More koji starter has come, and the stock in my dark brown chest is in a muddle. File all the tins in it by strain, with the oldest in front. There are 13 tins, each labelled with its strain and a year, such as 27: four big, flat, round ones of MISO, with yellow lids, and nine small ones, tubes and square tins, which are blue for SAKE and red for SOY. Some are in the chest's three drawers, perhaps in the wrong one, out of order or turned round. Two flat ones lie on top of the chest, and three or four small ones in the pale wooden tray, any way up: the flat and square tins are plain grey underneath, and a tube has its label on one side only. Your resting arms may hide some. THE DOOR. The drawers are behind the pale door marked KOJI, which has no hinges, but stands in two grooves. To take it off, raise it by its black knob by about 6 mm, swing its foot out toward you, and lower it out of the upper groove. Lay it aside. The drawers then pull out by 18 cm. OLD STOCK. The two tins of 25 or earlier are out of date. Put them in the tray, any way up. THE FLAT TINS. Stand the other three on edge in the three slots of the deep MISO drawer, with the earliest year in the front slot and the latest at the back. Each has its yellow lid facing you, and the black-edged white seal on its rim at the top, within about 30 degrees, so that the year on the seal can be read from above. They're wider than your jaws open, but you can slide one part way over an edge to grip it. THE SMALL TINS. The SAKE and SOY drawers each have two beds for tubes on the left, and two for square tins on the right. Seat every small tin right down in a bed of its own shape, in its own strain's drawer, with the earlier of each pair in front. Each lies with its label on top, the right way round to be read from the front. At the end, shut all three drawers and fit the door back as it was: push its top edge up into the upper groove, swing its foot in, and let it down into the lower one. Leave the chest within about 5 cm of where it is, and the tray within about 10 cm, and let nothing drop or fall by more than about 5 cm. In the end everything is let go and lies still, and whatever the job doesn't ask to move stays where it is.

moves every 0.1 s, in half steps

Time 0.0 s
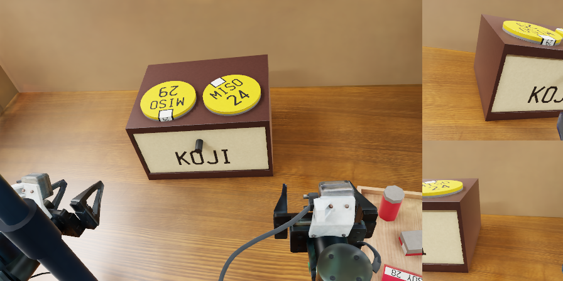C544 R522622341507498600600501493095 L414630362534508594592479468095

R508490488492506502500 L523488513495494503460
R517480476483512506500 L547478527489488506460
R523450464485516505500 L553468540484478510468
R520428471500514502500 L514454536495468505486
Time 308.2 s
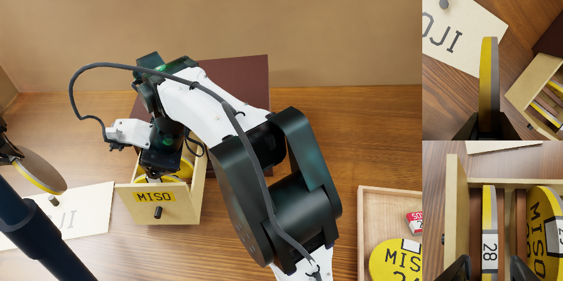C544 R450631365455588512510491599026 L390611365519593531575466556012

R498548502489500494500
R498550502489500494500
R498554502486500493500
R498556502486500493500
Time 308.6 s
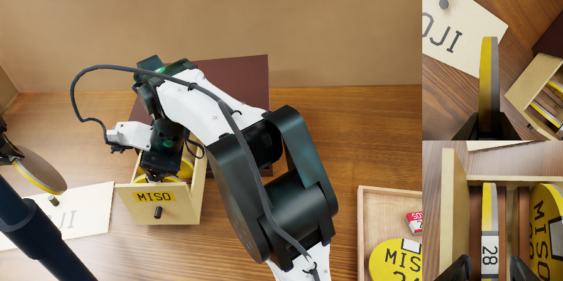C544 R449634365456589510509493599026 L390611365519593531575466556012

R498548502489500494500
R498538502491500496500
R498534502491500496500
R498534502491500496500
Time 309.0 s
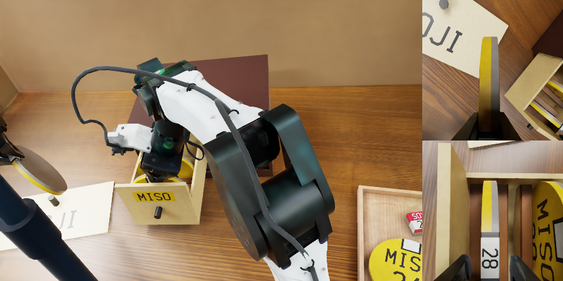C544 R449635365456589509509494599026 L390611365519593531575466556012

R498534502493500495500
R500534502493500495500
R500530500493500497500
R500518500
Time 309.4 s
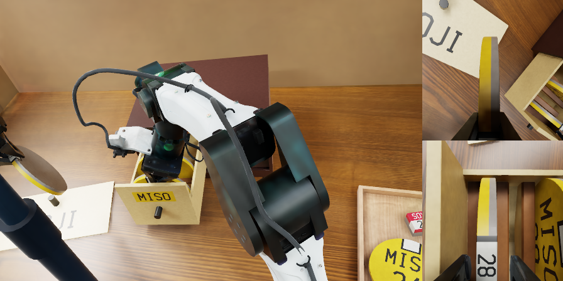C544 R449638366457590508509496599026 L390611365519593531575466556012

R500514498
R502512498
R501510496
R501508496
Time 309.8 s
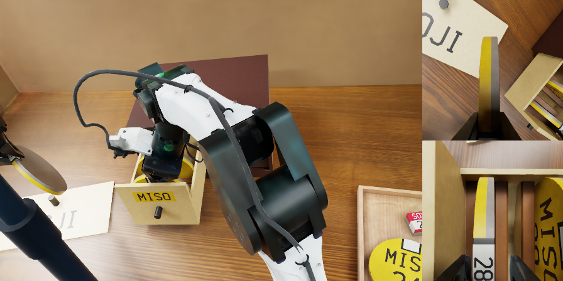C544 R449638366458590507509496599026 L390611365519593531575466556012

R501506496
R501506496
R501506496
R501506496
R501506496
R501506496
R501506496
R501506496
R501506496
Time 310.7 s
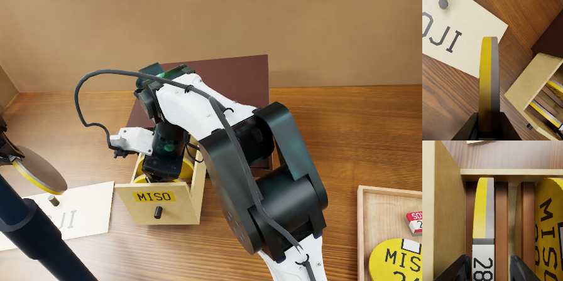C544 R449639366457590507510497599026 L390611365519593531575466556012

R501504496
R501504496498500498474
R500502498500500498474
R498494502502500500490
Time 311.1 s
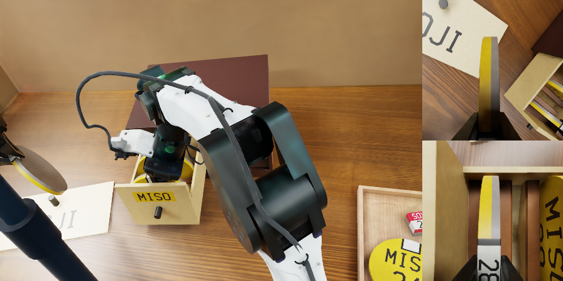C544 R449640366457590506509498600012 L390611365519593531575466556012

R499494504504500499490
R499494504504500499490
R500496502
R500496502
R500496502
R500496502
R500496502
R500496502
R500496502
R500496502
R500496502
R500496502
R500496502
R500496502
R500496502
R500480500
R500462500
R500424502505500503490
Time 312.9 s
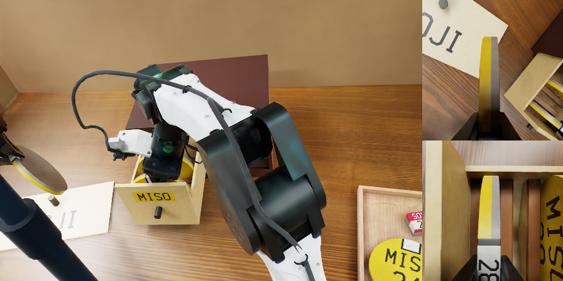C544 R449638365459591506509497600012 L390611365519593531575466556012

R502392502508500509490
R502374502510502510490
R502364502513500514490
R497394525512500516490
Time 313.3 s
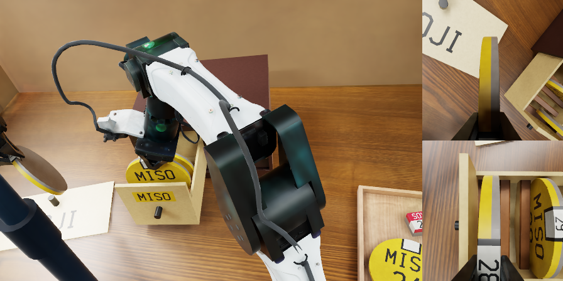C544 R451623364461592507509496600012 L390611365519593531575466556012

R493430546510500516490
R494468557505500513490
R501496551500500510490
R502504536500500510490
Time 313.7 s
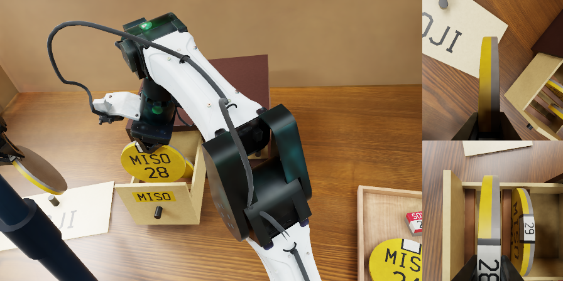C544 R450620370460591509509494599012 L390611365519593531575466556012

R500498520502500512490
R497496513504498511490
R499502506500500510490
R500502502500500510490
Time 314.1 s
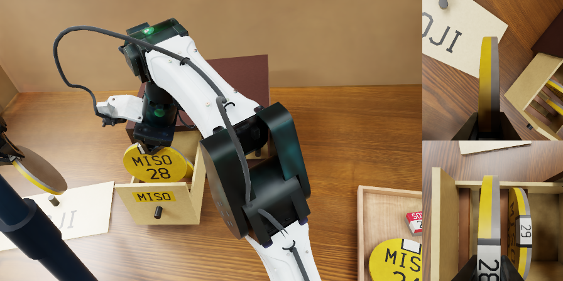C544 R450623371460591509508494599012 L390611365519593531575466556012

R501500504502500510490
R500496502502500512490
R500484502502500512490
R502472500504500511490
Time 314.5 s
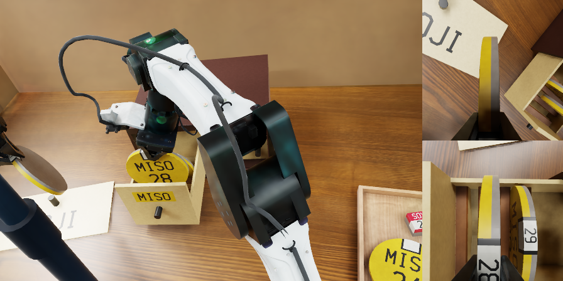C544 R450627371460591508508495600012 L390611365519593531575466556012

R502468500504500511490
R502468500504500511490
R502468500504500511490
R502468500504500511490
R502470500502500512490
R503476503504500509490
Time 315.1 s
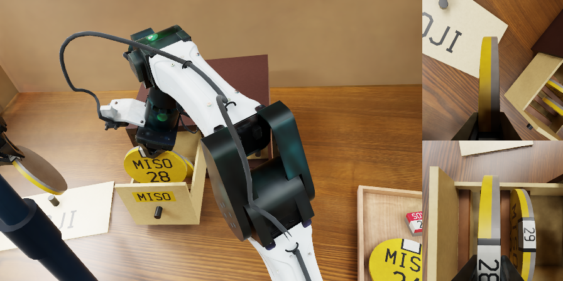C544 R450624371457590509509494599012 L390611365519593531575466556012

R501488504503500505490
hold
hold
hold
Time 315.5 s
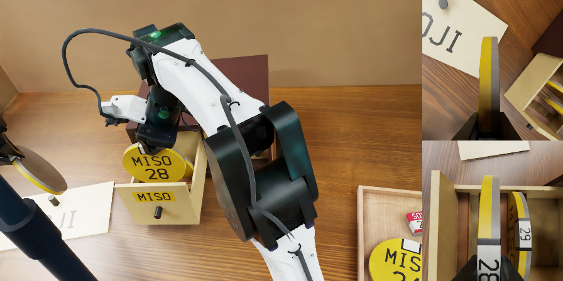C544 R450623371455589509509494599012 L390611365519593531575466556012

hold
R503502503
R505502505
R503502505
R503502503
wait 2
R499514504496500499490
R499528506493500495490
R497540507491500494490
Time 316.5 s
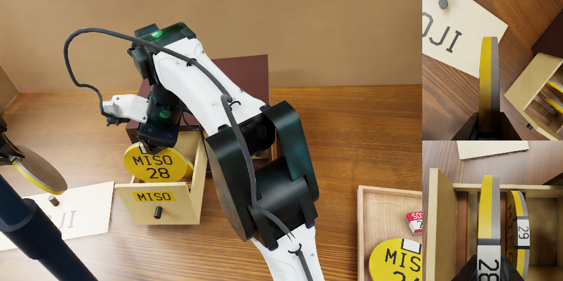C544 R450623372455589510508494599012 L390611365519593531575466556012

R498552509486500493490
R496560509484500493490
R496562509484500493490
R497554507491500496490
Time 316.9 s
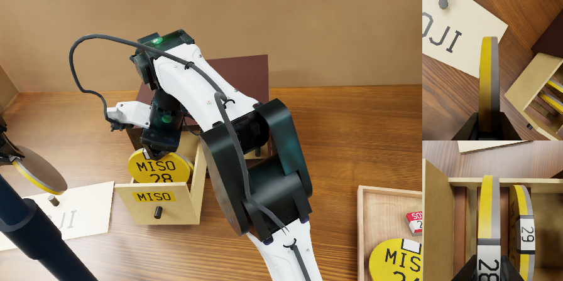C544 R450629373457590506509498600012 L390611365519593531575466556012

R497554503495500497490
R498554500
R501544496
R502526498498500498490
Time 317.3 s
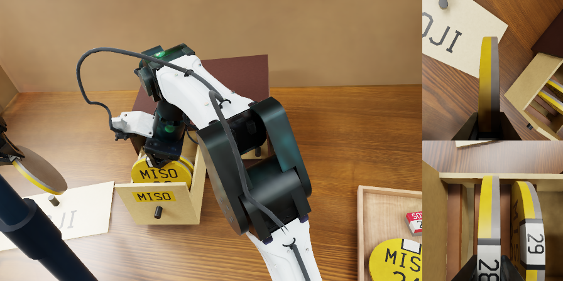C544 R450635373457590505508499600012 L390611365519593531575466556012

R502522498
R502520498
R502520498
R502516498500500500490
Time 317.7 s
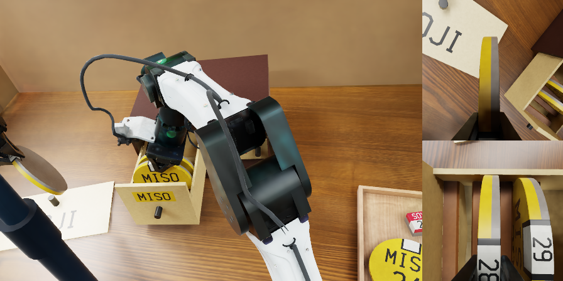C544 R450639373458590504508499600012 L390611365519593531575466556012

R502510498
hold
hold
hold
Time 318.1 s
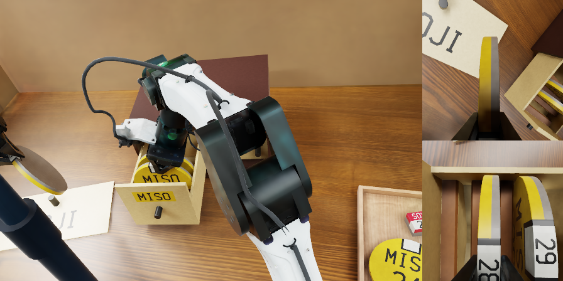C544 R450639373457590505508499600012 L390611365519593531575466556012

R502500498500500498516 L518500498495486495490
R500500498500500498516 L535498499492470490490
R502478498506500501512 L546498496489456486490
R502456498511502504500 L547496492489448486490
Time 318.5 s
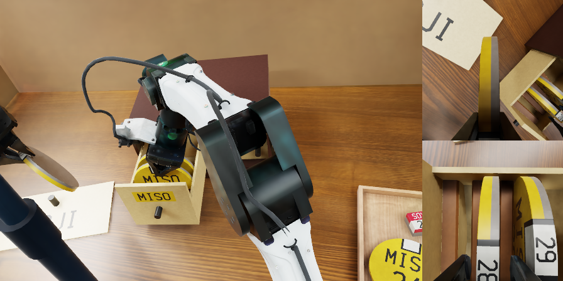C544 R450638373457590506508498600026 L397611365521593529567464565012

R505430493516502509500 L541494491489444486490
R506418491521504512500 L536490488491444488490
R506432491516504509500 L525492491492452491490
R519460484507518515500 L527492490494450491490
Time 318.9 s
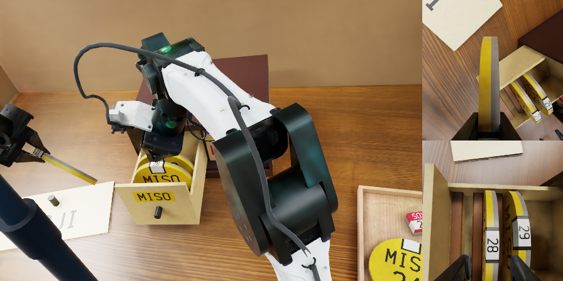C544 R451625371452586516509487599026 L404611364522593528551464579012

R532488477501530522500 L530492487492446490490
R544504468494540528500 L540490485492444490490
R545502464490546531500 L544490485489442488490
R542502465488546531500 L555494490488444490490
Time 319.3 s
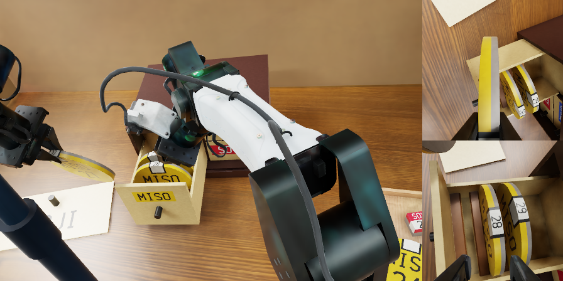C544 R458622367443576531529483594026 L413610361522594526529468590012

R538504465486544532500 L565496496484448493490
R528506478487534523500 L548496504487458497490
R526508478487534523500 L548498516486468501490
R528508480489534525500 L556496521486478503490
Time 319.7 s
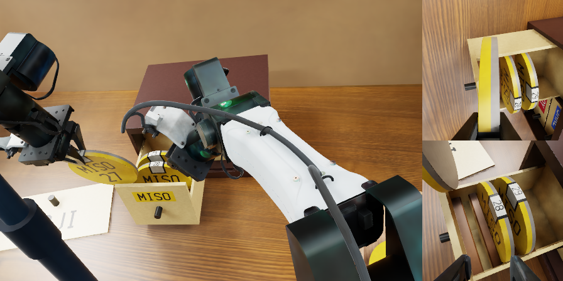C544 R463622362439567541546488588026 L424612361520596519514478597012

R528510480487532523500 L556496521488486502490
R532506479487536525500 L559504518488488501490
R536508478488540529500 L563508517487490499490
R543508472489544533500 L569520516485492499490
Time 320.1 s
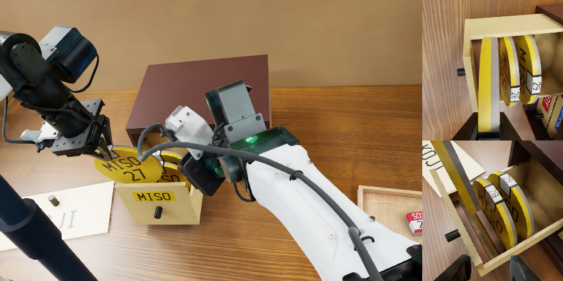C544 R469621357437558552561495579026 L435616364519598510512487599012

R544508474489544533500 L562528513485494497490
R534512485485536526500 L545518509491494496490
R532514489484534522500 L528516506497496495490
R531514493488534521500 L516518501
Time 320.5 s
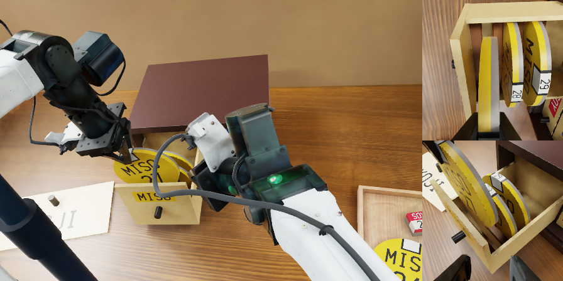C544 R473620352438549561572506569026 L441621366520598505510492599012

R533512493490534519500 L509530496
R529512500489528515500 L504526489
R528514504488528513500 L504510491
R526514505490526512500 L505498493
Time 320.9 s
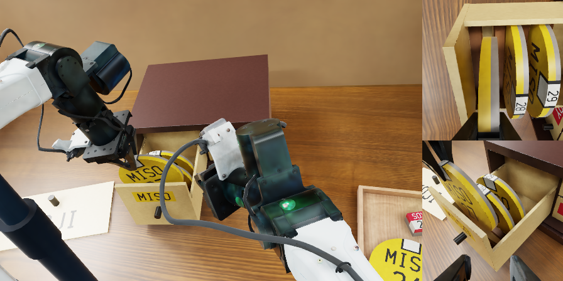C544 R476619350440545566578513562026 L441625366519598504510494599012

R525514503492524512500 L503494493
R525512503492524512500 L503494493
R525514503492524510500 L503492493
R525512503492524510500 L503492495
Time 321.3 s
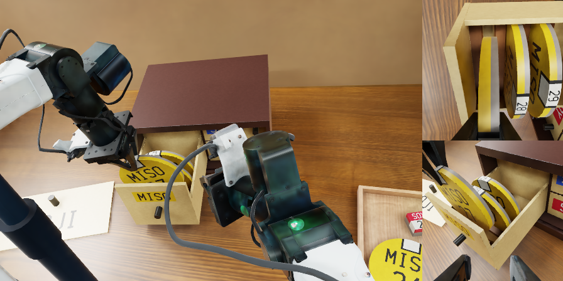C544 R479619348443541571581517556026 L442626365519598504510494599012

R520512506491520508500 L501492496
R515512511491516506500 L499492496
R513514514492512502500 L500494498
R511514512492510502500
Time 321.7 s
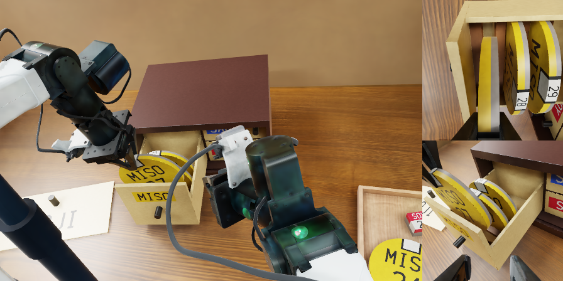C544 R480619347444540573583520553026 L442625365520598505509493599012

R511514512494510499500
R508514510494510499500
R508514510494508499500
R504512507494506499500
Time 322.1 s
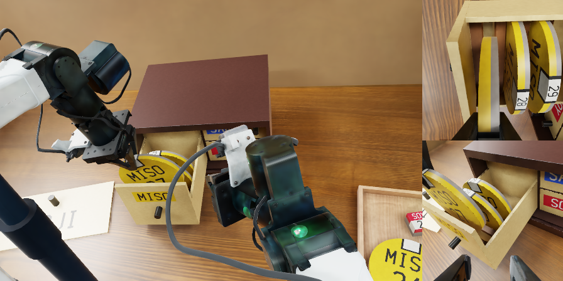C544 R481620348447541574584521549026 L442625365520598505509493599012

R501508504
hold
hold
hold
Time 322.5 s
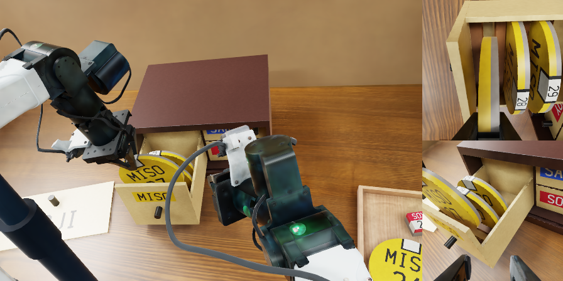C544 R482621349448543574585522547026 L442625365520598505509493599012

hold
L500514502495500503490
L503526503491500506490
L503538505488500509490
L503548505484500512490
L503548505484500512490
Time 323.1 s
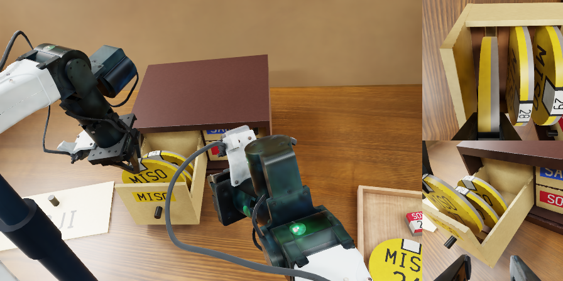C544 R482621349448543574585522547026 L442629365517599500509498600012

L503548505484500512490
L503546503491500506490
L502542502497500503490
L500538498498500500490
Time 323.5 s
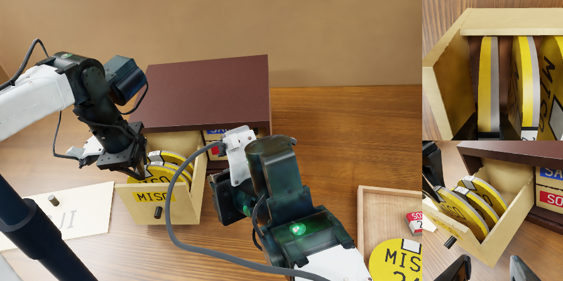C544 R482621349448543574585522547026 L443635366515599497509501600012

L500528498500500500490
L499516496
L499512496
L500512498502500498490
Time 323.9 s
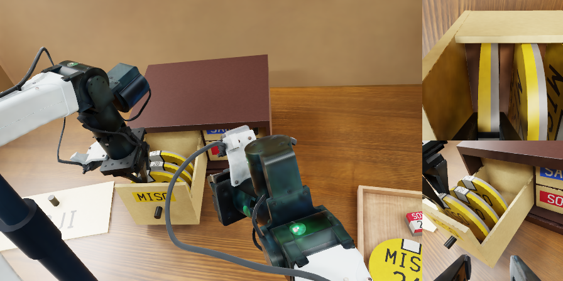C544 R482621349448543574585522547026 L443639366515599497509501600012

L500516498
L500512498
hold
hold
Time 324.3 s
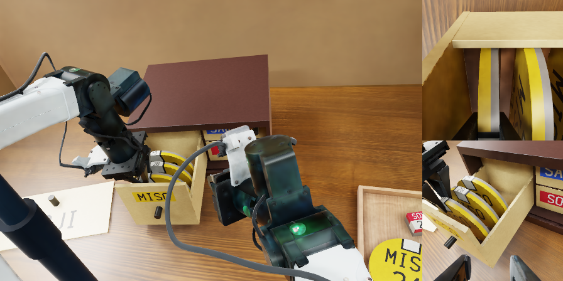C544 R482621349448543574585522547026 L443640366515599498509501600012

hold
hold
hold
hold
hold
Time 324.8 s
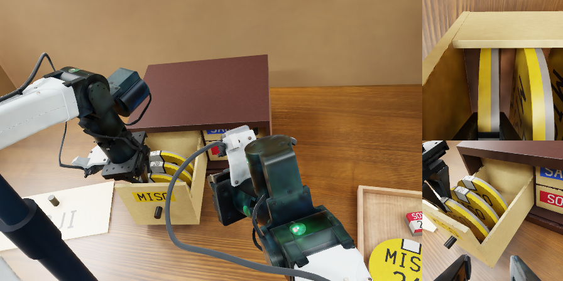C544 R482621349448543574585522547026 L443640366516599498509500600012

R484518483495508505486 L500500500500500500514
R470538465488518511486 L500500500500500500512
R474544465486524513493 L500500500500500500509
R482552475485536515500 L498482498505500497500
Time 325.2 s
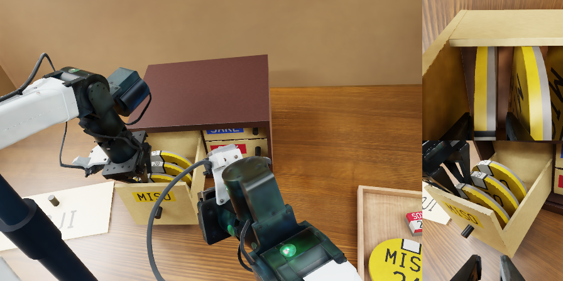C544 R474625343447544573585527545013 L443640366516599499509500600023

R482558481483544518500 L497462497513500493500
R491552488485540515500 L498460498513500493500
R498556500485546517500 L495444497518500490500
R493560506488548519500 L493434495522502487500
